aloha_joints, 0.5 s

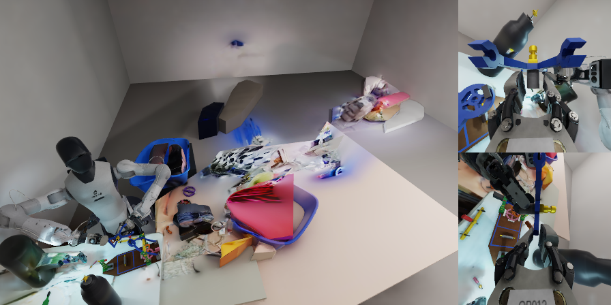R joints -138 50 133 -105 -19 -16 -7, 482 -6 361, 37 84 -39, 81 -10 57, 10. L joints 12 -31 17 -116 -30 -18 30, 472 60 343, 64 -75 18, -57 -31 76, 35. Camera 1532 217 1658, -66 42 -62, 53 85 0
[0.204, -0.545, 0.293, -2.018, -0.518, -0.312, 0.528, 0.28, -2.404, 0.876, 2.328, -1.839, -0.331, -0.279, -0.120, 0.08]

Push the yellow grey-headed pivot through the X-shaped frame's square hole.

[0.217, -0.446, 0.323, -2.077, -0.470, -0.348, 0.522, 0.28, -2.404, 0.876, 2.328, -1.838, -0.331, -0.279, -0.121, 0.00]
